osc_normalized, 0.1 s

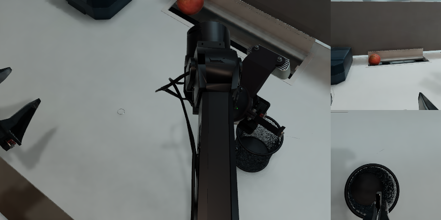R 468 -86 177, 51 -35 -79, -20 -94 29, 6. L 248 276 191, 99 -14 7, -14 -99 -3, 88. Camera 114 -160 761, 39 31 -87, 62 -79 0

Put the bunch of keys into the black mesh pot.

[0.027, -0.031, -0.004, -0.021, 0.000, 0.030, 1.00, 0.000, 0.000, 0.000, 0.000, 0.000, 0.000, -1.00]
